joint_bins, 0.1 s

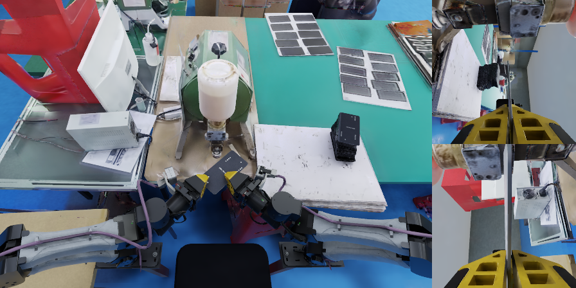R joints 70 58 23 34 24 91, 178 -15 248, 69 72 -2, -2 -1 -100, 4. L joints -73 43 19 23 -30 -90, 168 56 250, 74 -67 -2, 2 -2 100, 2. Camera -115 40 868, 55 -3 -84, -1 -100 2

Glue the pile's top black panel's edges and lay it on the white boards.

128 128 128 128 128 128 0 128 128 128 128 128 128 0
